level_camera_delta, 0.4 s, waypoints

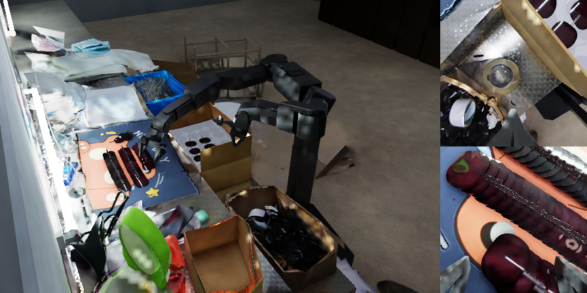R -330 1069 1466, -37 81 -45, -86 -12 49, 77. L 65 947 1401, -21 98 6, 26 -1 97, 0. Camera 1116, 0 56 83, 100 0 0

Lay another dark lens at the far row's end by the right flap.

R504511501500499500501 L500500501500500500500
